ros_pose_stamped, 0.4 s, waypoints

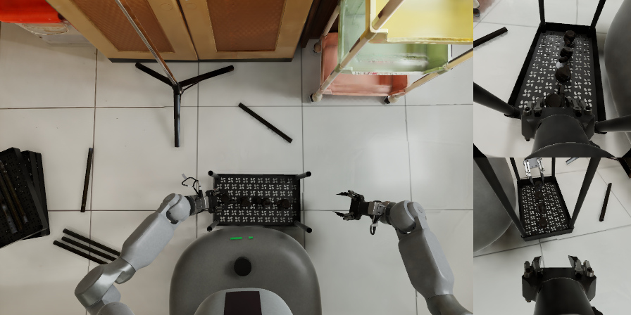R 314 -354 139, 11 52 -85, 98 -21 0, 65. L 329 74 28, 10 -56 -82, -99 -17 -1, 49. Camera 350 -3 1492, 10 2 -99, 0 -100 -2
right_pose: {position: {x: 0.3139, y: -0.3544, z: 0.1392}, orientation: {x: -0.746, y: -0.606, z: -0.215, w: 0.173}}
right_gripper: {position: 0.0648}
left_pose: {position: {x: 0.3290, y: 0.0742, z: 0.0283}, orientation: {x: 0.729, y: -0.617, z: 0.230, w: 0.188}}
left_gripper: {position: 0.0490}

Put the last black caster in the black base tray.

right_pose: {position: {x: 0.3140, y: -0.3546, z: 0.1390}, orientation: {x: -0.743, y: -0.609, z: -0.217, w: 0.175}}
right_gripper: {position: 0.0658}
left_pose: {position: {x: 0.3289, y: 0.0769, z: 0.0310}, orientation: {x: 0.730, y: -0.616, z: 0.229, w: 0.187}}
left_gripper: {position: 0.0698}
